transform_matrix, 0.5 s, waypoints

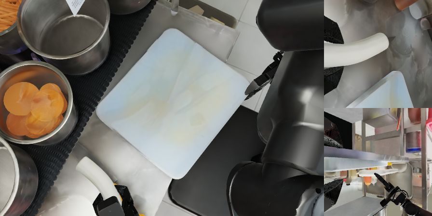R 55 -110 11, 47 88 0, 1 0 100, 61. L 292 343 81, 59 -37 -72, -59 -80 -7, 40. Camera 150 294 1017, 12 -24 -96, -90 -44 0
right matrix: -0.880 0.008 0.474 0.055 0.474 -0.002 0.881 -0.110 0.007 1.000 -0.002 0.011; gripper: 0.061
left matrix: 0.550 -0.592 0.589 0.292 -0.466 -0.803 -0.372 0.343 0.693 -0.070 -0.718 0.081; gripper: 0.040

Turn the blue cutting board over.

right matrix: -0.879 0.008 0.477 0.075 0.477 -0.001 0.879 -0.109 0.008 1.000 -0.003 0.012; gripper: 0.060
left matrix: 0.549 -0.593 0.589 0.292 -0.466 -0.802 -0.373 0.343 0.693 -0.070 -0.717 0.081; gripper: 0.000
